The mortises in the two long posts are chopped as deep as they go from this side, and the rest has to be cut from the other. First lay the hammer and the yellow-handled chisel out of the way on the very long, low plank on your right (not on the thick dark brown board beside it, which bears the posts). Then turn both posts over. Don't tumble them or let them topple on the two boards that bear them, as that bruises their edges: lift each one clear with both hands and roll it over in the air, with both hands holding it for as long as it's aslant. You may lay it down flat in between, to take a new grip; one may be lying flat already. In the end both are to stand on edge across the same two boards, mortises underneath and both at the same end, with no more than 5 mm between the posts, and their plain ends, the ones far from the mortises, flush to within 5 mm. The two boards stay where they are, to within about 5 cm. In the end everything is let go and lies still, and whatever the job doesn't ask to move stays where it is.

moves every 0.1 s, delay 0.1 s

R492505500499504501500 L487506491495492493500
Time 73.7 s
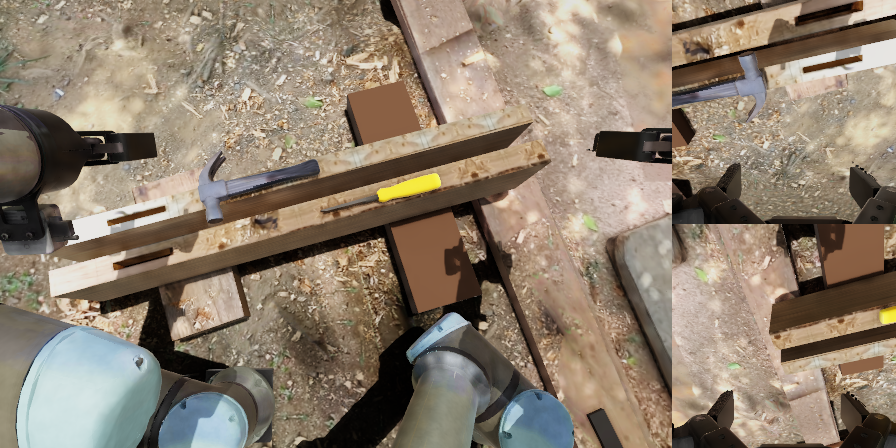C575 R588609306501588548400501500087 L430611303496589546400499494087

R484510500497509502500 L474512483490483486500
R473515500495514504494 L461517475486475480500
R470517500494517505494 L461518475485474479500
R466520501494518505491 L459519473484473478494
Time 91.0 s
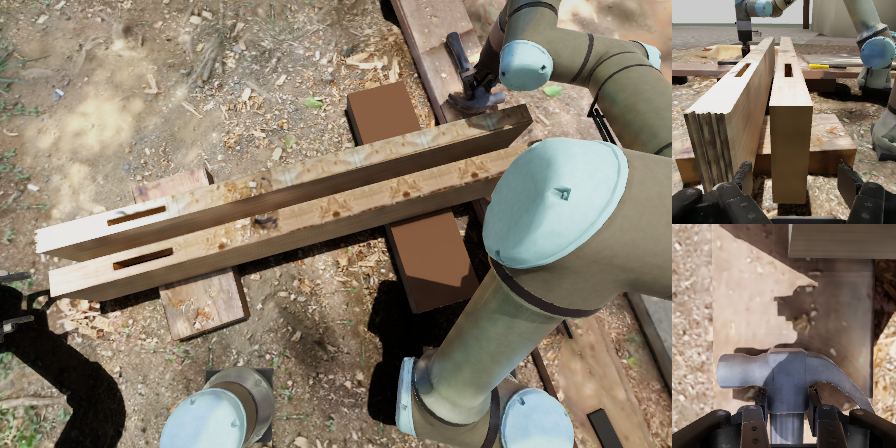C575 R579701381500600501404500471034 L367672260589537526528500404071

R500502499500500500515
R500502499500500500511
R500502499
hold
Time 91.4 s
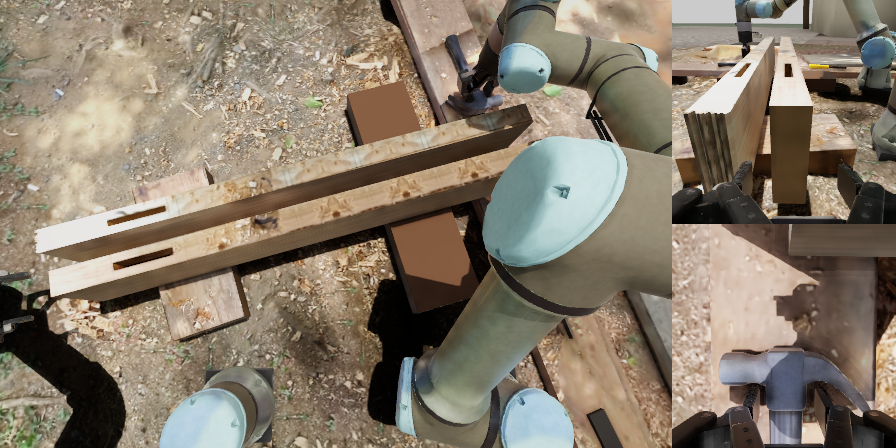C575 R579702381500600501404500471049 L367672260589537526528500404071

hold
hold
R501488499
R501476499
R508461492493508503500
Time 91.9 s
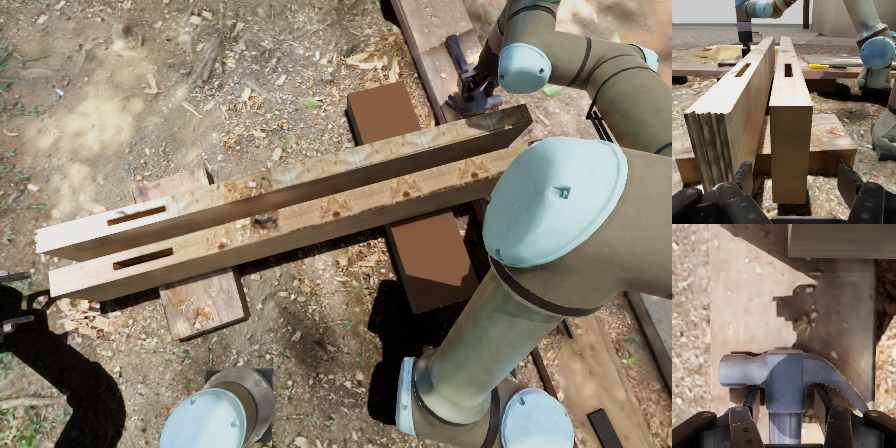C575 R579700380500600500404500471049 L367672260589537526528500404071

R514455486487515507500
R521460479481523510500
R522469477481524511500
R523478476479526512500
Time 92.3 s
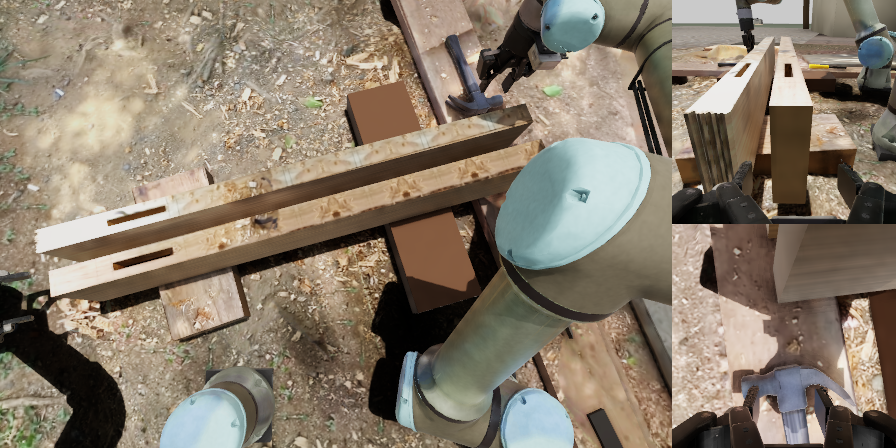C575 R584686375490598484401488490049 L367672260589537526528500404071

R522480475479526512500
R521482474479526512500
R519483473479525511500
R518485471479525512500
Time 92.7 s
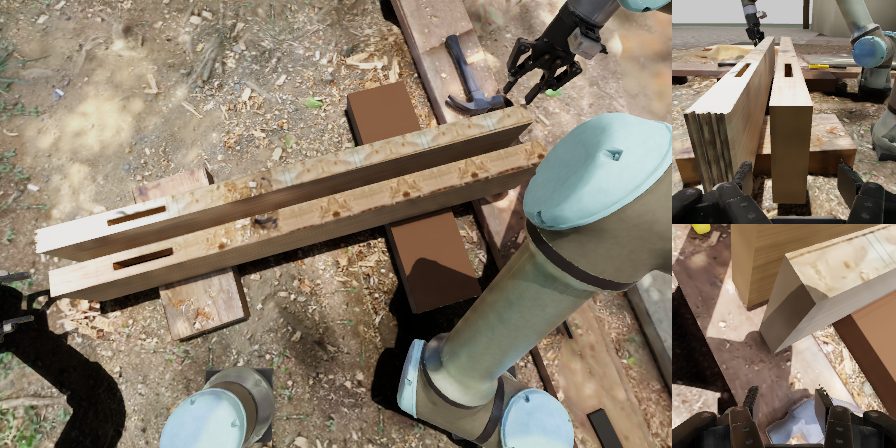C575 R592679365468588466407476527049 L367672260589537526528500404071

R517486470479525512500
R516489468479526512500
R514490468479526511500
R512493465479526511507
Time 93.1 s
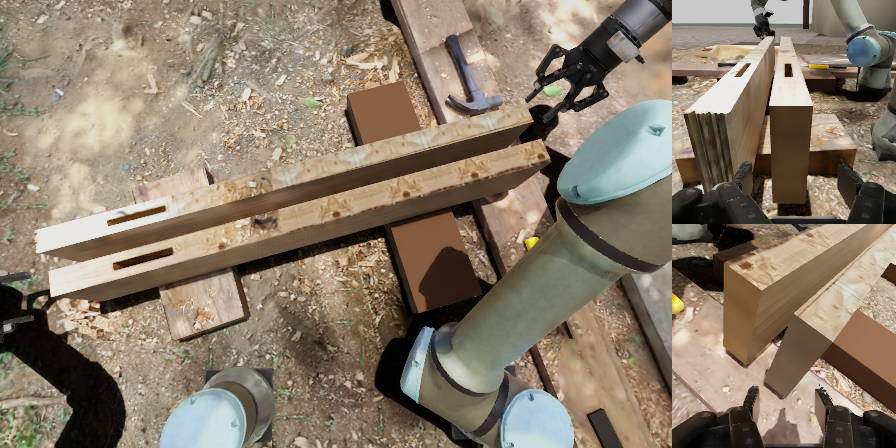C575 R599674354443571458425476561049 L367672260589537526528500404071

R510495463479525512507
R509497461479525512510
R507497461479525512500
R505499464481522510505
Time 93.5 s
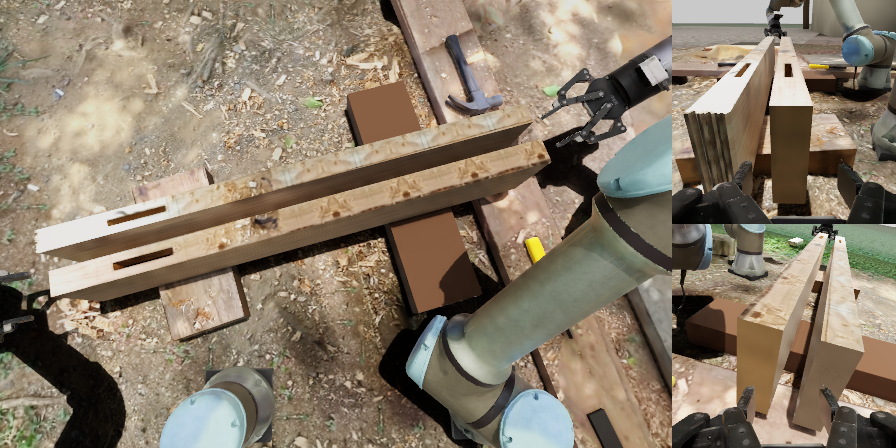C575 R603673340421550464452487587058 L367672260589537526528500404071

R504500469484519508500
R502500483492510504500
R501499493497505501500
hold
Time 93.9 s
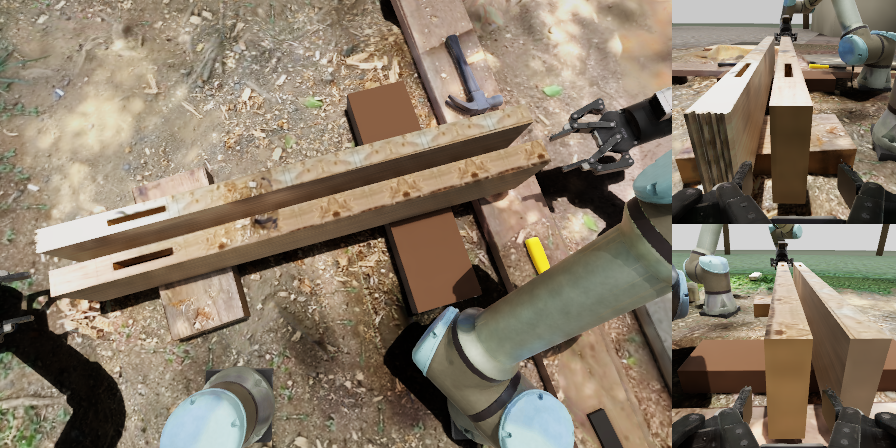C575 R604673331411537473471500596061 L367672260589537526528500404071

hold
hold
hold
R495506499498500508500 L505509502503500491493
R490514498496500515500 L511518504505500482493
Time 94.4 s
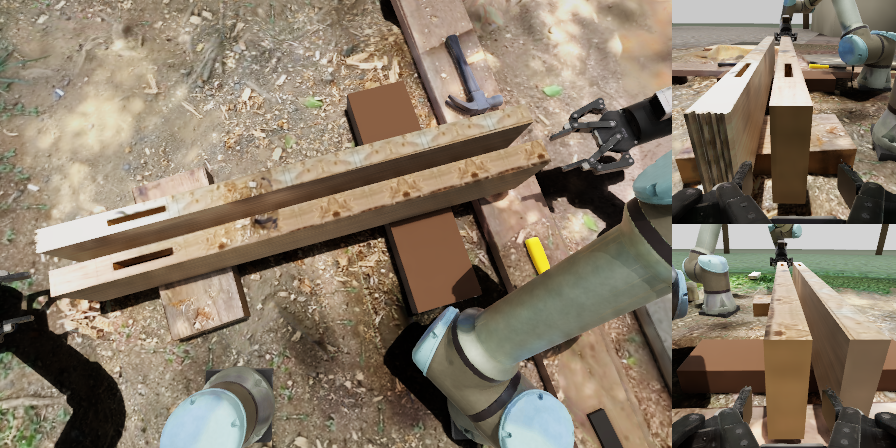C575 R604673331411537474471500596061 L367672260589537526528500404071

R485523497493500523500 L515526506507500474488
R483526497493500525500 L516527506507500473494
R483521497494500521500 L518521507506500480494
R483515497496500515500 L520514507504500488500
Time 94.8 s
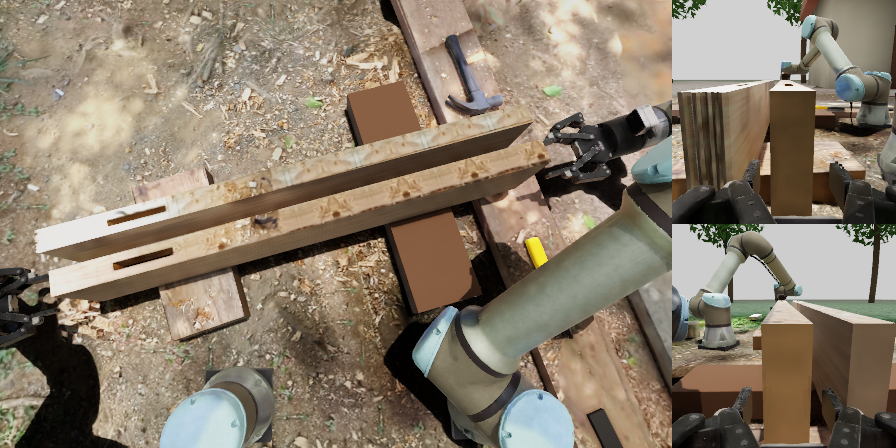C575 R599680330405510472472500596061 L372680262596507528528500404059

R482507495498499507500 L525505507501500496500
R479504494499499503500 L529502508
R481501495 L526500507
R485499497 L520500506
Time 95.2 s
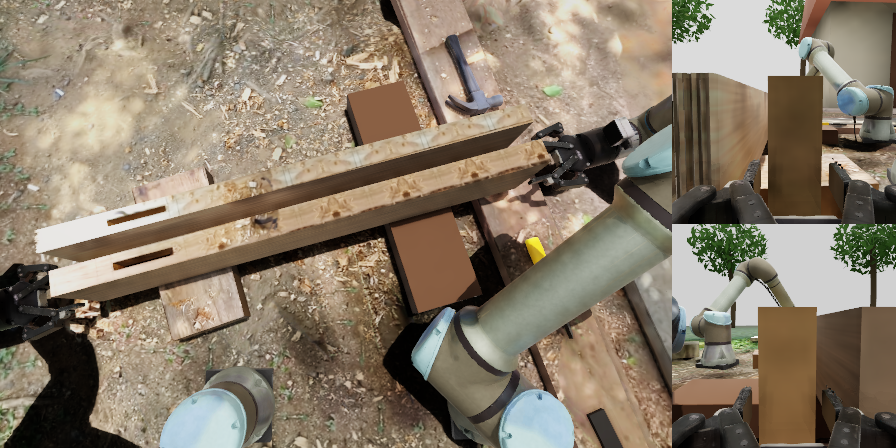C575 R593683328404500471471500596061 L380683264596500528528500404058

R492500498 L510500503
R496500499 L505500502
hold
hold
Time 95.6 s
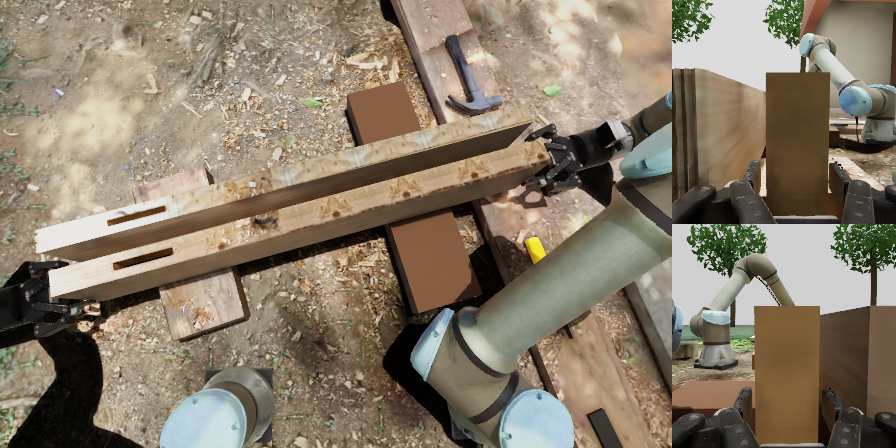C575 R589683327404500471471500596061 L385683266596500528528500404058

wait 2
R500500500500500500460 L500500500500500500460
R500500500500500500460 L500500500500500500460
R500500500500500500460 L500500500500500500460
R500500500500500500460 L500500500500500500460
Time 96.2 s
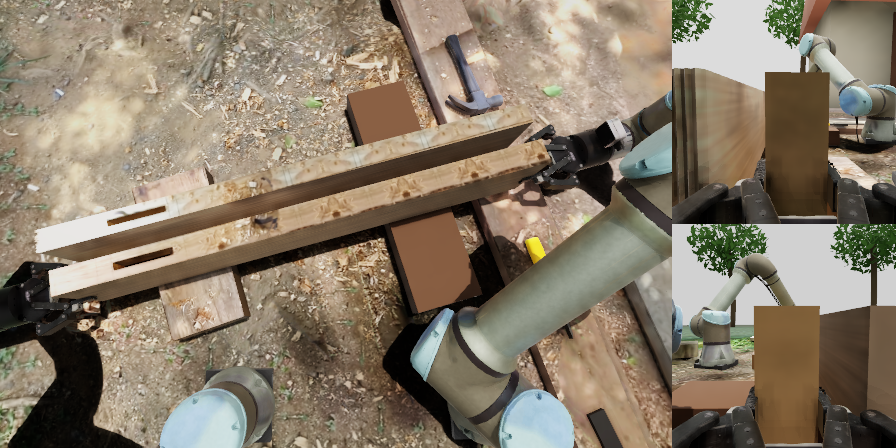C575 R589683327404500471471500596046 L385683266596500528528500404046

R500500500500500500460 L500500500500500500460
R500500500500500500460 L500500500500500500460
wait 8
R500497500 L500496500
R500493500 L500493500
R500490499 L500490499
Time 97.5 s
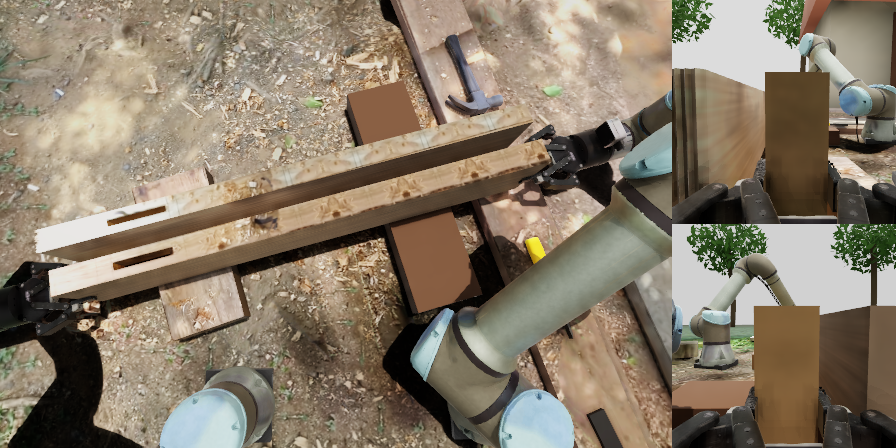C575 R589683327404500471471500596047 L385682266596500528528500404046

R501489499 L500490499
R501490498 L500491498
R501491498 L501491498
R501492497503500501490 L501492497504500501490
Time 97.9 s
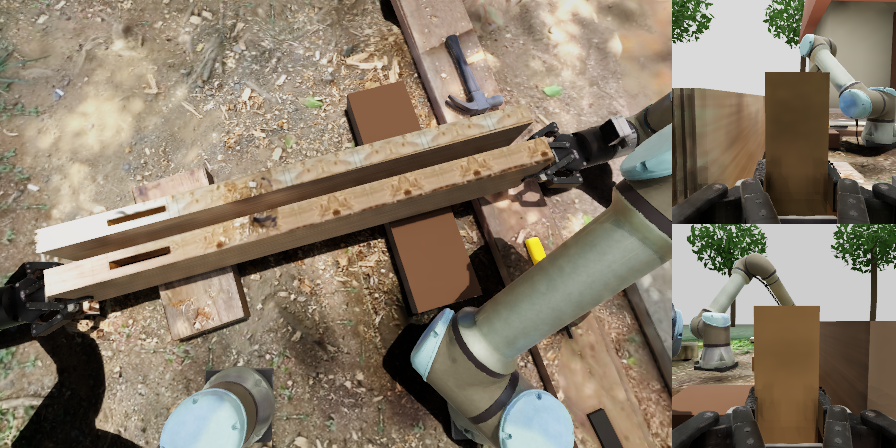C575 R589680327404501471471500596047 L385679266596500528528500404046

R501493497506500502490 L501493497507500502490
R501494496513500505490 L501495496514500503490
R501495495518500506490 L501495496518500505490
R502496494525500508490 L501495494525500507490
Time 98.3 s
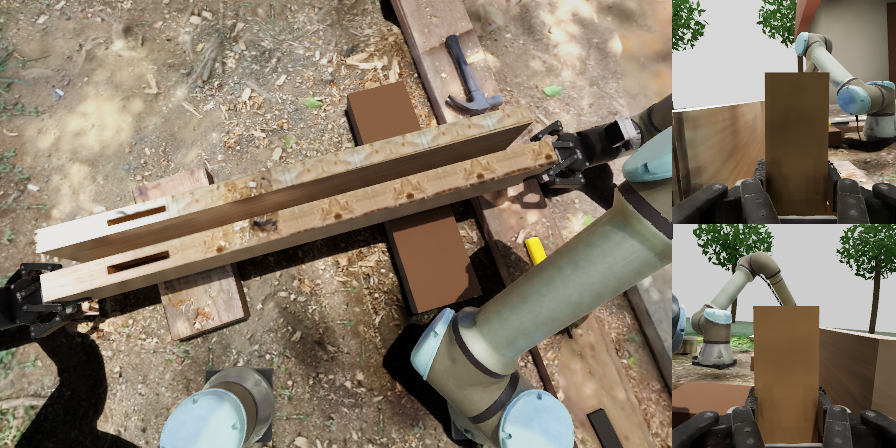C575 R590678326404500471471489595047 L385677265596500528528512405046

R502496494529500508490 L502496494529500508490
R502496493535500510490 L502496493534500509490
R503496492538500511490 L502496492537501510490
R502497491542500512490 L502496492541501512490
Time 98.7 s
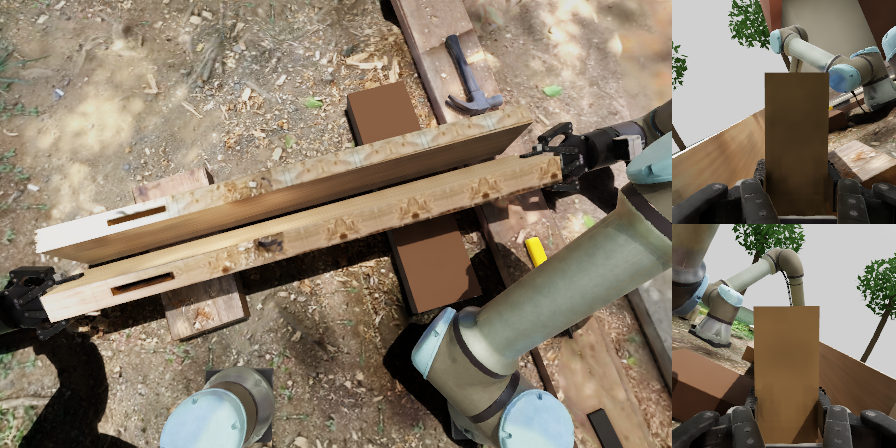C575 R590677324404501471475451583047 L386677263596500528525549417046

R503497492544500513490 L502496492544501512490
R502497493547500513490 L502497493547500513490
R502497495548500514490 L502497495549500513490
R501497497550500514490 L501497497550500514490
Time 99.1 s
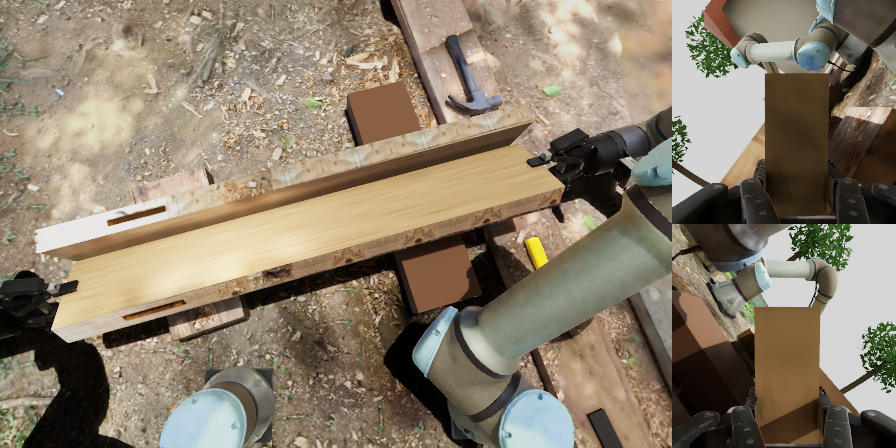C575 R591676322404500472487410543047 L386676261596501528512589457046

R501497498550500514490 L500497498551500514490
R500497499550500514490 L500496499551500514490
R500497500550500515490 L500497499551500514490
R500497501550500514490 L500497501549500514490
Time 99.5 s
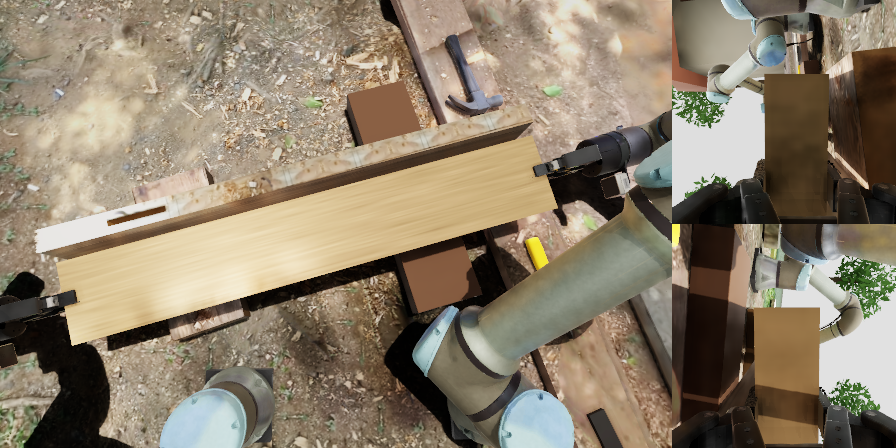C575 R591676321404501472505402481047 L387675261596501529494598519046

R500497502549500514490 L499497502549500514490
R499498503546500513490 L499498503546501513490
R499498504544500513490 L499498503545501512490
R499499504540500512490 L499499503541500511490
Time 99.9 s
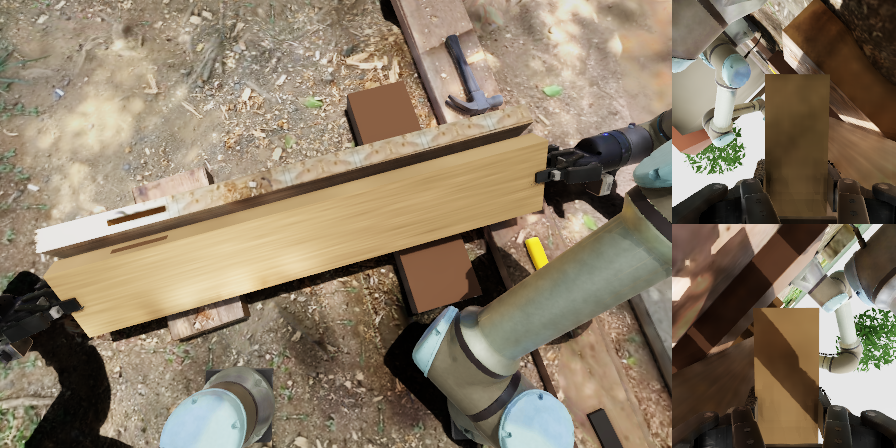C575 R591675322404500472520433428047 L386675262596501529478567571046

R500500503538500511490 L499499502538500510490
R500499502533500510490 L499499502533500509490
R500499502530500509490 L499499502529500508490
R500500502523500507490 L500500501523500506490
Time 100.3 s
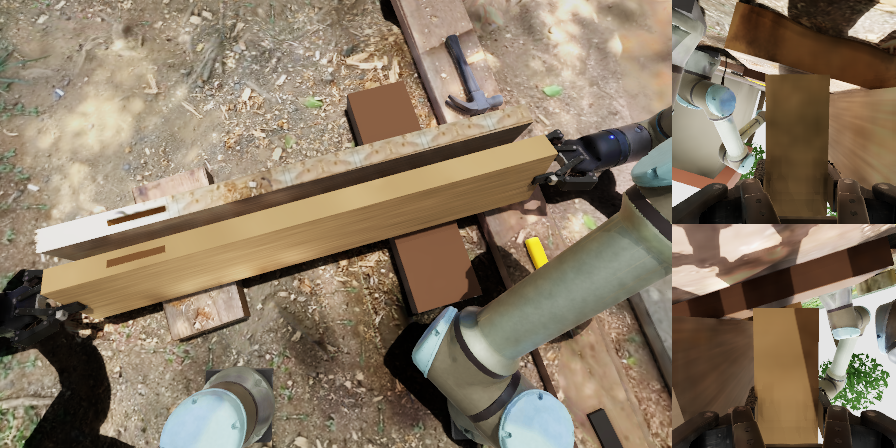C575 R590675323404500472527476407047 L386675263596501529472524593046

R500501501519500506490 L500500501519500505490
R500502501511500504490 L500502500512500503490
R500502500507500502490 L500503500507500502490
R500503500 L500504500
